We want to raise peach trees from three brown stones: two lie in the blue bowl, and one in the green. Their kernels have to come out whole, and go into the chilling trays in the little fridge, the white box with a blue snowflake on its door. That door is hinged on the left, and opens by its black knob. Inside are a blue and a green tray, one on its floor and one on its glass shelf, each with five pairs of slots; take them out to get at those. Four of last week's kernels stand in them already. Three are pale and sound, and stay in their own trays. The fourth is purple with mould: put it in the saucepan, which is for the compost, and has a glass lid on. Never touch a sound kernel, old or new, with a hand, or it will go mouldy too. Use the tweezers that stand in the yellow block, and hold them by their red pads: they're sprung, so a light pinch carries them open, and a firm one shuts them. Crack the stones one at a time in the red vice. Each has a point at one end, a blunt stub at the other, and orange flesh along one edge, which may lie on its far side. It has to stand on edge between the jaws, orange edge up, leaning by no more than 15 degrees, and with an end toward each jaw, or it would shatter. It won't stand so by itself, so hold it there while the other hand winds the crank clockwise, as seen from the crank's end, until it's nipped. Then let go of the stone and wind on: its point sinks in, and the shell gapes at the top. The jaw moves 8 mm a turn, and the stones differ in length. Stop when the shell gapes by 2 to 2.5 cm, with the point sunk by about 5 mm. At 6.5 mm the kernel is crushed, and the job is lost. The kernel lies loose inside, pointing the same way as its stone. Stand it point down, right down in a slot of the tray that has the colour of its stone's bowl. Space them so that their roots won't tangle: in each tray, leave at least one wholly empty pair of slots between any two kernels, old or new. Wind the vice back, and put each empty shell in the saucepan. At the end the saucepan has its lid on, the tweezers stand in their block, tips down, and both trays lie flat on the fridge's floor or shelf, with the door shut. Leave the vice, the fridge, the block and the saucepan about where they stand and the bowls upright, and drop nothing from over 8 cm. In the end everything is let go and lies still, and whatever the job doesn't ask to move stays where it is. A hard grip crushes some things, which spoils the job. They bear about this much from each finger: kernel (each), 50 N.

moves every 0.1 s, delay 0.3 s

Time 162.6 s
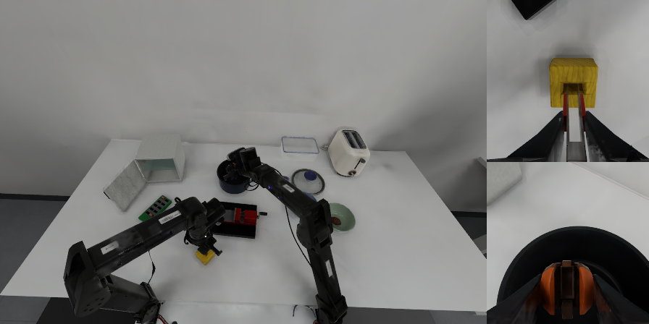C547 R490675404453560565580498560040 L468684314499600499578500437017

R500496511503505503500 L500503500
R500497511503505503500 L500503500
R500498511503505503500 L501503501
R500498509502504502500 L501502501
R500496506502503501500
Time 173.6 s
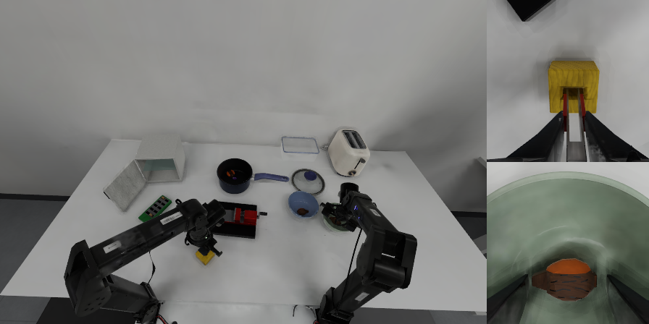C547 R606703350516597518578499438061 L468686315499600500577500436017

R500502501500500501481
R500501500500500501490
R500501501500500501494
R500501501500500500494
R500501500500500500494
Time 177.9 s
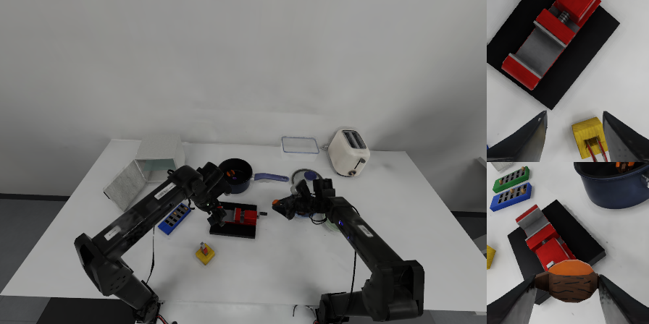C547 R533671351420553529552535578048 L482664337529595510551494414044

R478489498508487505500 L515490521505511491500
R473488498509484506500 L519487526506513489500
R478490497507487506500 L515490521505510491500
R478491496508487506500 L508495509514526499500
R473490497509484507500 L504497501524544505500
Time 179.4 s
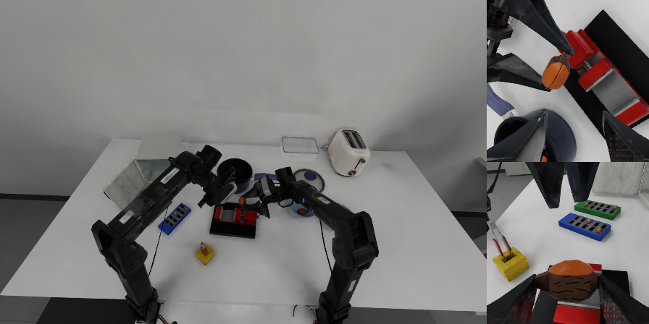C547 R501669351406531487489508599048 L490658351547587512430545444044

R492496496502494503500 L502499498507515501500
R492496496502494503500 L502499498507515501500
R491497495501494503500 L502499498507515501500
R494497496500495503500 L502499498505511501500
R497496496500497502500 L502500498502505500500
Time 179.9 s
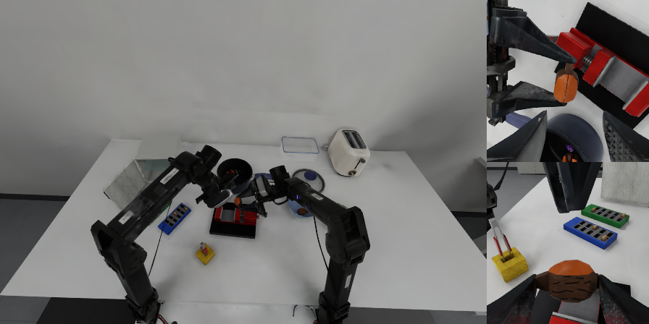C547 R497670351406529481481503598048 L490658351548587512418549470044

R499495496 L501500498
R499495497 L501500498
R499495497 L501499498
R499495497 L501499498
R499495497 L501499498
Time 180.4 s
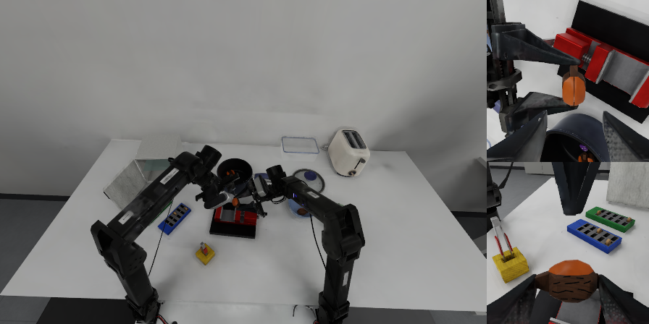C547 R496670351407528478478502597048 L490658351548587513416549479044

R500496498
R500497499
hold
hold
hold
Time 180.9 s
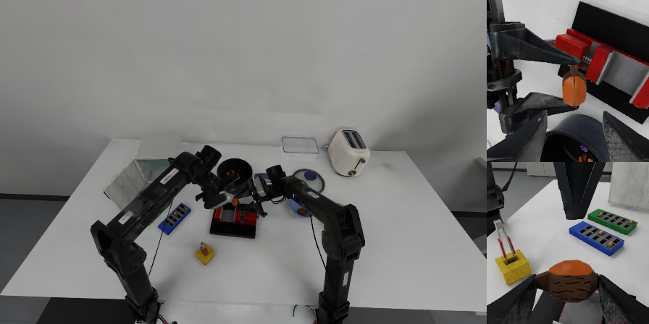C547 R495669350406527477477502597048 L490658351548587512416550479044

hold
L506510501
L510518502499500500500
L510519503
L508516505
L507514504
L506513504
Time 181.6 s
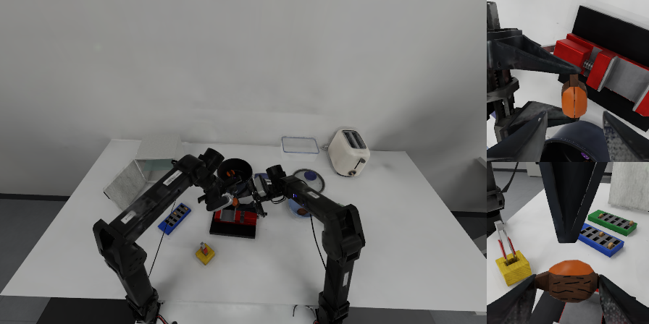C547 R495669350406527477477502597048 L493662350548587511415550480044

L504512504499499501500
L503510504
L502510503
L503510503
L503511503
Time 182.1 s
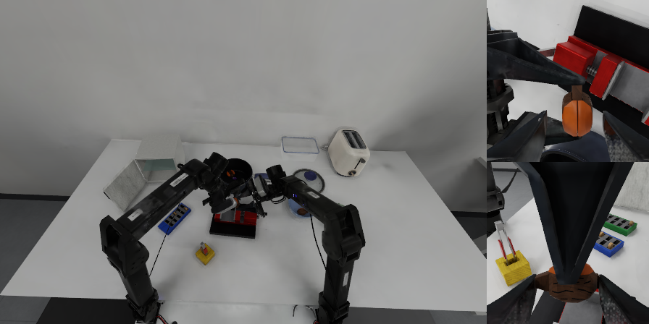C547 R495669350406527477477502597048 L496666351549587510416550480044

L502509503
L500506503
L499505503
L499505503
L499505503
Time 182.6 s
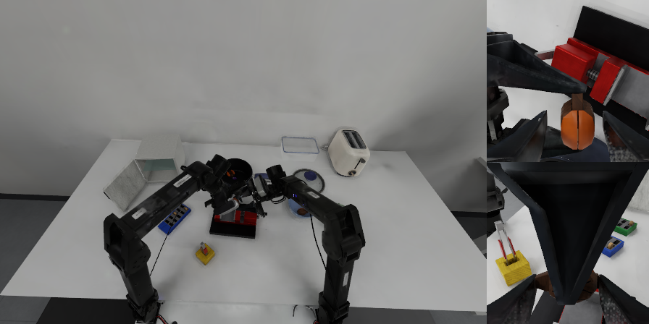C547 R495669350406527477477502597048 L497668351549587510416550480044

L499503502500499501471
L499502501500500500471
L500501500500500500484
L501500500500500500492
L500500500500500500492
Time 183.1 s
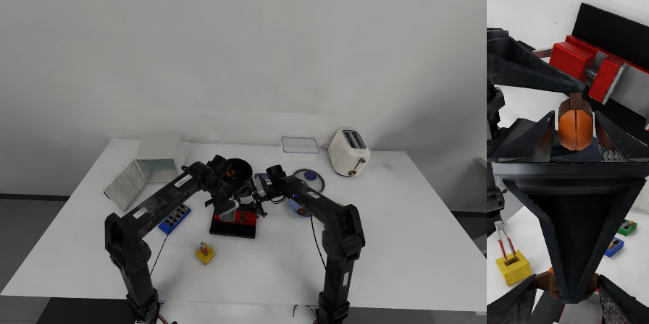C547 R495669350406527477477502597048 L497670352548587510415549479024

L500500500500500500492
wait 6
R500500500500500501517
R500500500500500501517
R500501500500500500511
R500503500
R501503500
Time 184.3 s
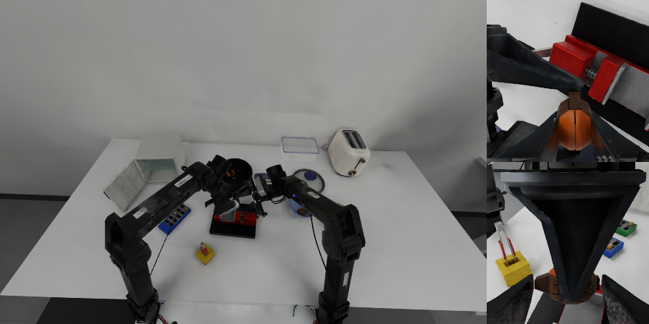C547 R495668350406525477476501597063 L497670352548587510415549479024

R501503501
R500503501
R500503501
R500502501
R514498504
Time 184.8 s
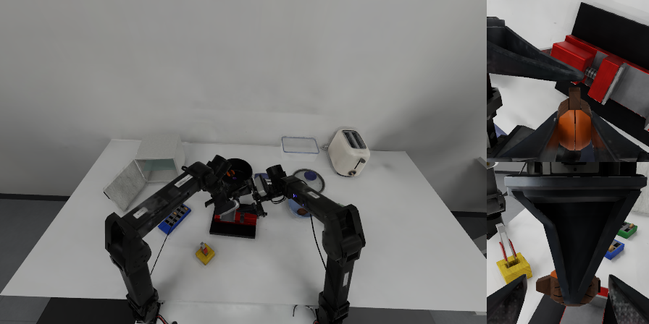C547 R495669350406526477476502597064 L497670352548587510415549479024

R527493508
R535494507499502497476
R533498501499503495476
R530506497500506489487 L498504501498493502490
R529510496502509485500 L496507501495486504490
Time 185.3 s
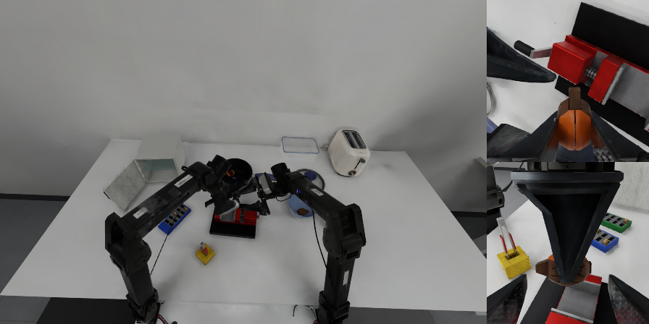C547 R504667353406528479479502598054 L497670352548587510415549479024

R529512496502510482500 L494509501494482505490
R528514497501511482500 L493510501493481506490
R529514497501512482500 L493511501493480506490
R529513497501512482500 L493511501493480506490
R529513498501512482500 L494509501493480506490
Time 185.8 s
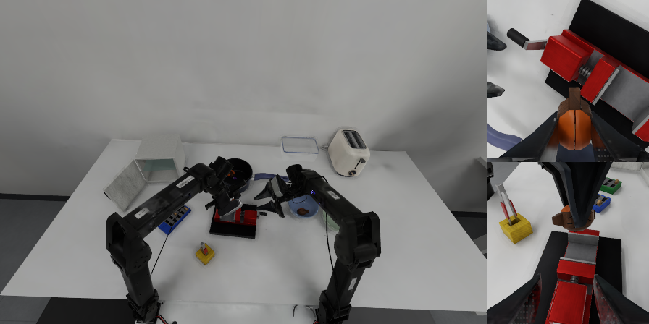C547 R518672351414550491492504600041 L496672352541590513419543461024

R529514498501512482500 L494509501493481506490
R519508499501508489500 L495505500496487504490
R508502501501504496500 L495505500496487504490
L495507501495484504490
L494509501493482505490
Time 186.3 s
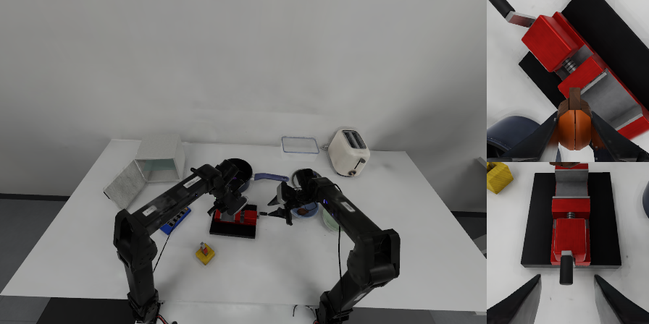C547 R530678349430571505509502600041 L493677352528595514429530436024

L493509501493481506490
L493509500493480506490
L493509499493480506490
L493509500493480506490
L493508500494481506490
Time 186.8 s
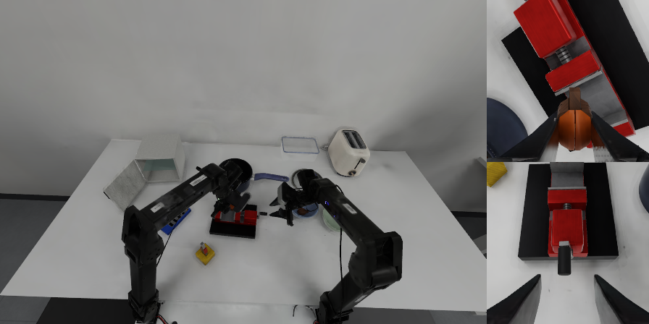C547 R531678349430572506510502599041 L491681353517598511447519417024

L494508499494482506490
L494507499494484505490
L495505499496487504490
L495505500496487504490
L495506501495486504490
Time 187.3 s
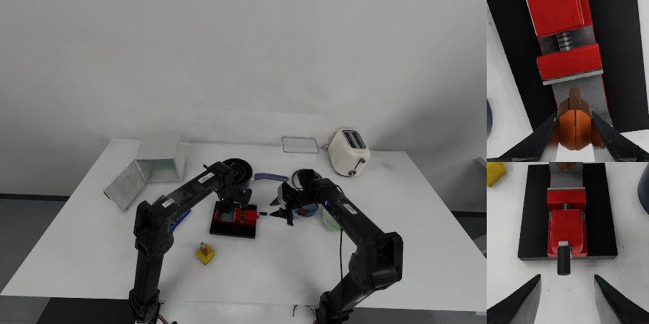C547 R531678349430571506511502599041 L489685353506600505472506404024

L495506500495488504490
L496503499497493503490
L497500500499497501490
L498500500
L498500501
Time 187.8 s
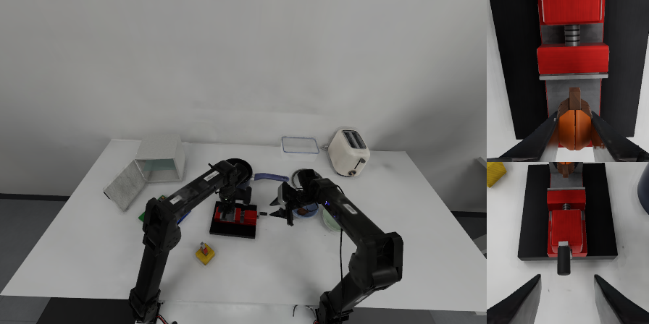C547 R531678349430571506511502599041 L488687353500600499489499401024

L498500501
hold
hold
hold
hold
R493507499
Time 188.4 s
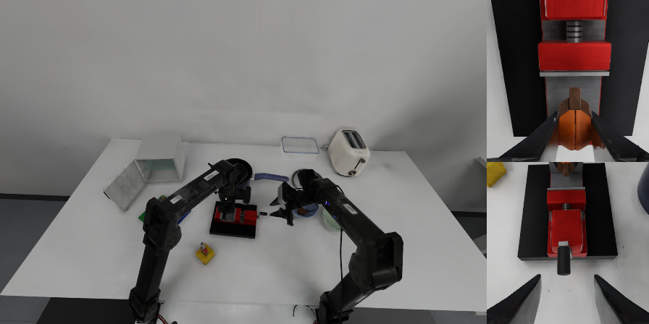C547 R531678349430571506511502599041 L487687353500600499490499401024

R485514499
R484515500
R487513502
R491512502
R493511503
R496508502
R499505502
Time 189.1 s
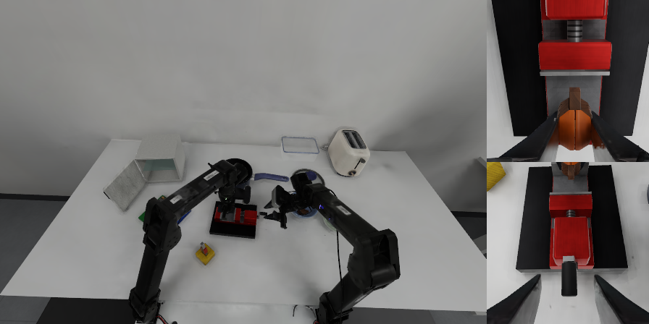C547 R524683348429570506510502599041 L487687353500600499490499401024

R500503501 L500506500
R500503501 L500511500
R500503501 L500512500500500499490
R501503501500500499466 L501509501
R501502501500500499466 L502507501
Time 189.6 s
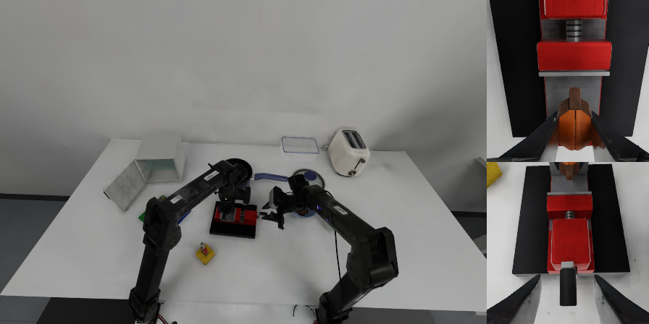C547 R523684349429570506511502599041 L487689353499600498490498401024

R500501501500500499481 L502505501
R500501500500500499495 L502505500
R501501500500500499495 L502506500
R501501501500500499495 L502505500
L502503500
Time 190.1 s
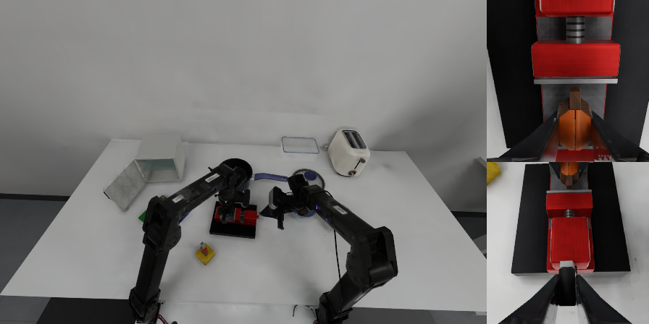C547 R523685349430571506511502599013 L487693353499600499490499401024

L502501499
hold
hold
hold
R501501504
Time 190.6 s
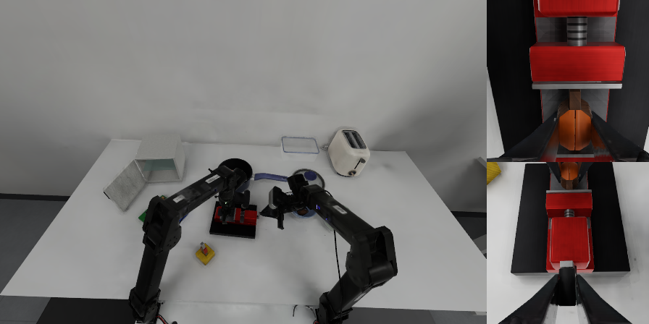C547 R523685349430571506510502599013 L487695353500600499490499401024

R501501508
R501504514
R502507518
R502512517
R501515514
R501518510
R501520506
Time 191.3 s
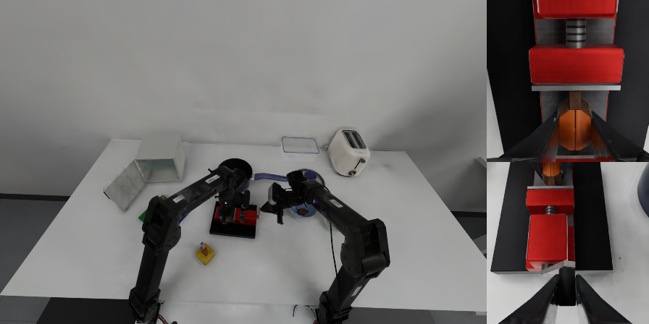C547 R524688356431572506510501599013 L487695353500600499490499401024

R501521501
R500521497
R500520492
R499518488
R499513484
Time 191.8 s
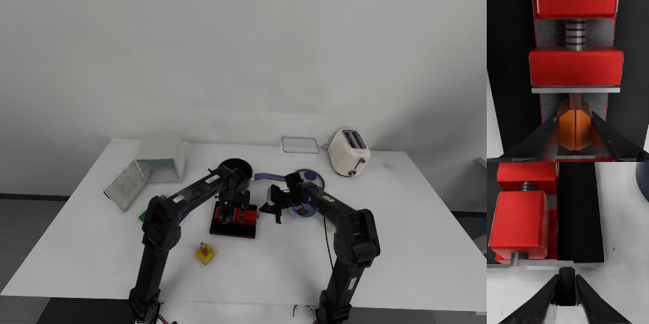C547 R524697358431572506510501599013 L487695353500600499490499401024

R499508484
R499503483
R499501480
R499495479
R499491479
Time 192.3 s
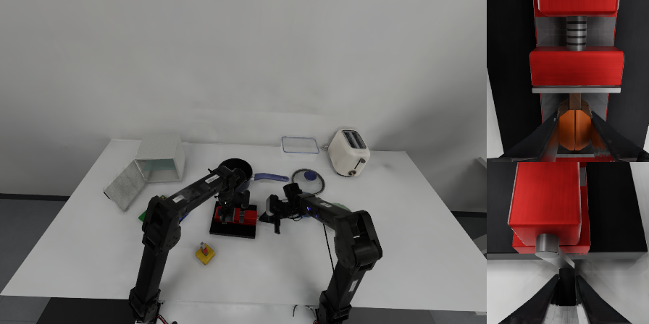C547 R524704350431572506510501600013 L487695353500600499490499400024

R499486481
R499482484
R499479489
R500477493
R500480498
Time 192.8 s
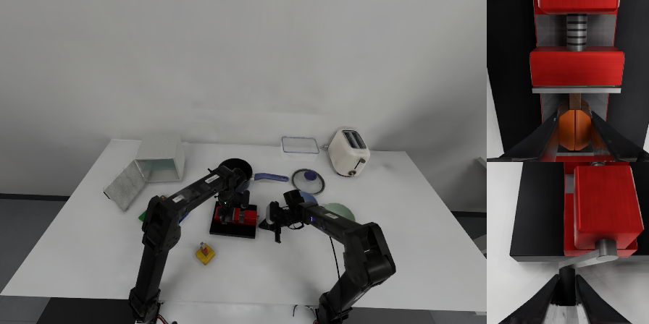C547 R523700342431572506510501600013 L486695353500600499490499400024

R500483501
R501489501
R501492501
R500494501
R500495501
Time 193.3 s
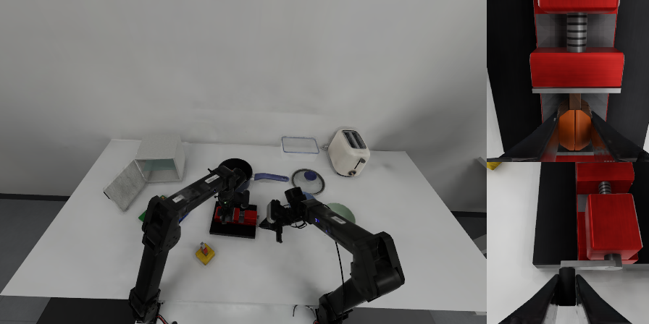C547 R523693340431572505510502600013 L486695353500600499490499400024

R500495501
R500496501
R500497501
R500498501
hold
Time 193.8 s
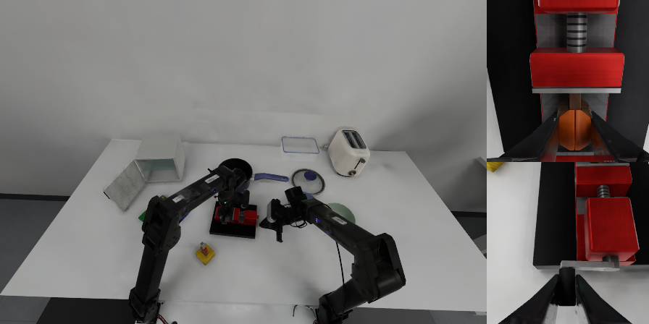C547 R523692340431572506510502600013 L486695353500600499490499400024

hold
L501500500500500499536
L501500500500500499536
L494500500500500503524
L488501500500499505506
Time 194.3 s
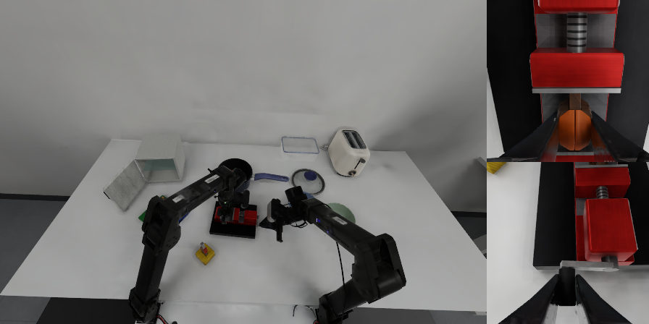C547 R523692340431572506510502599013 L488695353503600499490499400034

L490500500500499504500
L494500500
L496500501
R500498501 L497500501
R500497501
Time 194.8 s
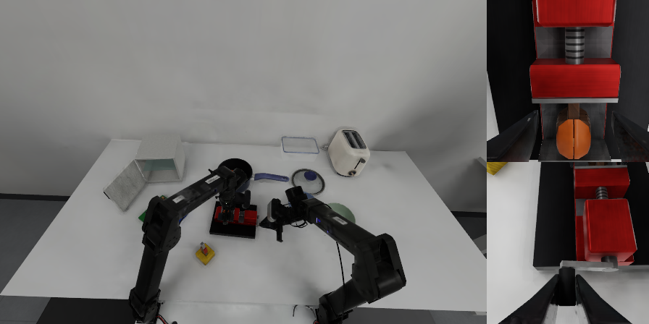C547 R523692340431572506510502599013 L488695353502600499490499401058

R500495502 L500486500
R500494503 L500473500
R500493504 L498470494500497500482
R500494504 L495474487499493501482
R501495505 L493481480499487501490
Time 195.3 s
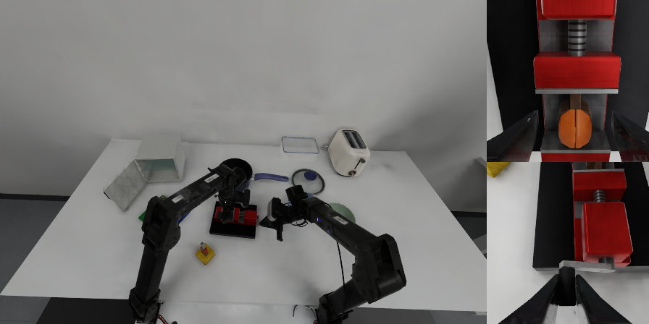C547 R523690341430572506511502599013 L488690354501600500490500400058

R501495505 L493486475500483501500
R501495506 L492489472500480500500
R501495507 L492490472500479500500
R501495508 L492490474500479500500
R501495509 L492491474500479500500
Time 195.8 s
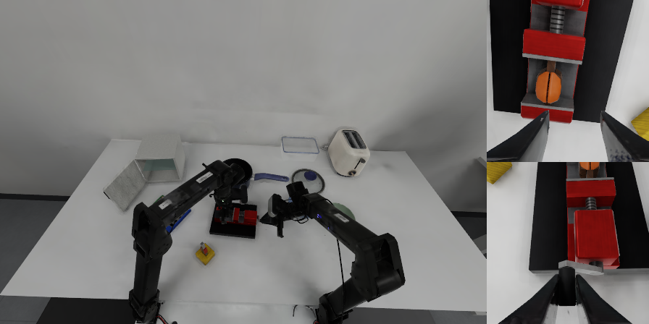C547 R523688343430572505511503599013 L483680344500600499511499401041

R501496510 L489492474500479500500
R501497510 L488492474500479500500
R501498511 L487494474500479501500
R501498513503499500490 L486495474500479501500
R501499514503499500490 L485496474500479501500
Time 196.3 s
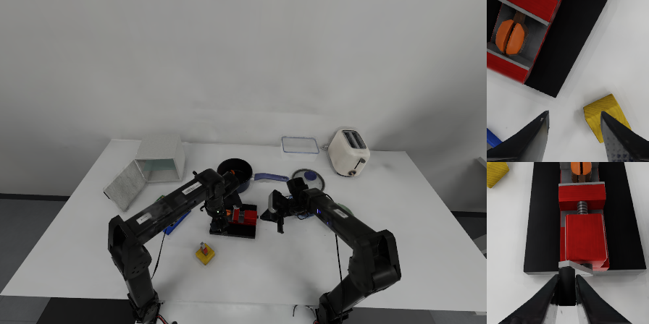C547 R523686345430572504511505599013 L478675331500600499542499409041

R501500514504499500490 L485496476501479500500
R501500512505499500490 L491498486501486500500
R501501512505500499490 L492499488501488500500
R501501513505500499490 L491500487500488501500
R501502513505500499490 L491497486501488500500
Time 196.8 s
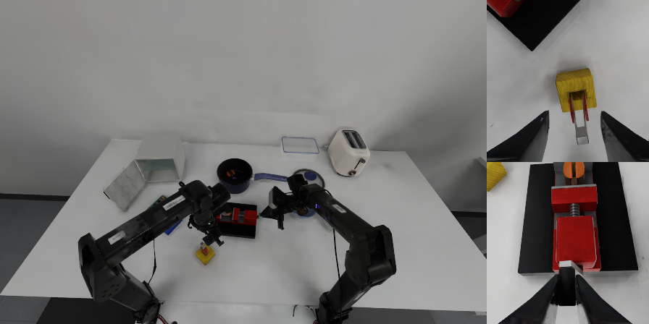C547 R523685348430571503510507599013 L471673319500600499567499426041

R501502512504500499490 L493498491501492500500
R501503513504500499490 L497499497501496500500
R501504514504500499490
R501506515504500499490
R501507515504499499490
